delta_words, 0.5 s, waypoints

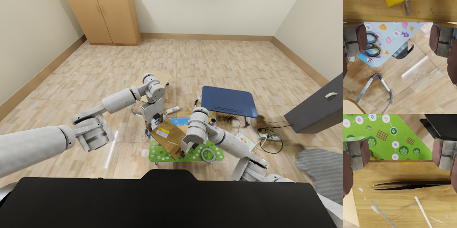R 136 823 282, 2 100 0, -73 1 -68, 101. L -116 812 483, -1 100 0, -72 -1 -69, 101. Base. Camera 962, 1 80 59, 100 -2 0

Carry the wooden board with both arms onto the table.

R left 19 down 2 near 13 cw 4 L left 2 down 2 away 4 cw 5 close 1 B500500500
